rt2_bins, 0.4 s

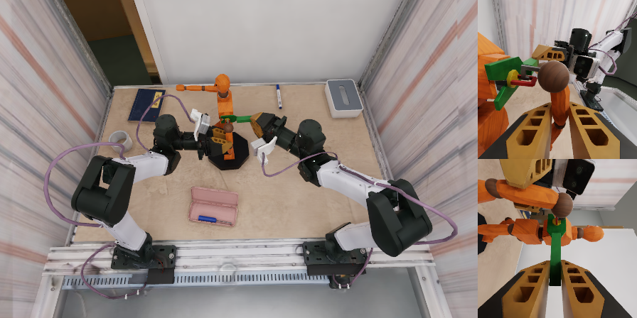R 336 -52 281, 61 79 0, 0 0 100, 14. L 290 26 243, -4 -100 2, -97 5 22, 20. Camera -171 4 939, 50 -1 -87, -2 -100 0

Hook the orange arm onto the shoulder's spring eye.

0 128 128 128 128 128 128 255 127 128 128 128 129 127 255
